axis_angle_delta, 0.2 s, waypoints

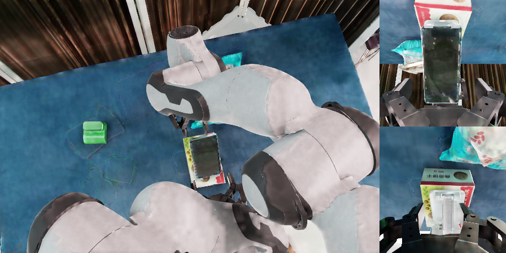R 510 -54 116, -50 1 -87, 1 -100 -2, 46. L 353 -62 180, 85 1 -53, -1 100 -1, 85. Camera 252 17 1245, 23 -5 -97, -21 -98 0

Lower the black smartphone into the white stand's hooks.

right position: 0.4 -1.0 2.2; rotation: -0.66 0.68 0.33 1.4; gripper: 4.6
left position: -0.2 -0.2 -0.2; rotation: -0.67 -0.74 -0.07 0.2; gripper: 8.5
